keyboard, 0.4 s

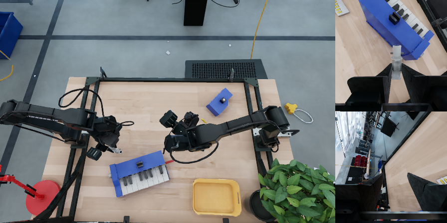R -3 800 336, -46 46 76, 54 82 -17, 54. L -264 910 233, 32 88 -34, -46 -17 -87, 20. Camera 1013, -1 91 42, 100 2 0

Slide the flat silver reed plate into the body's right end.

L> a46 r8 s58 k9 e2 j4 x13
